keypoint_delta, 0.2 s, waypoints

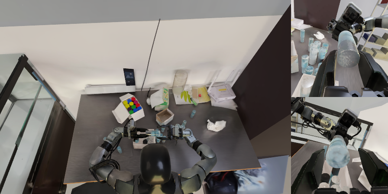R 71 878 359, -99 -16 -3, 2 -26 97, 53. L 6 880 354, 100 0 -2, -2 -28 -96, 30. Camera 1092, 0 82 57, 100 0 0

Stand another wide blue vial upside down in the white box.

R514499499500507499500507508 L487494503500516511498509489
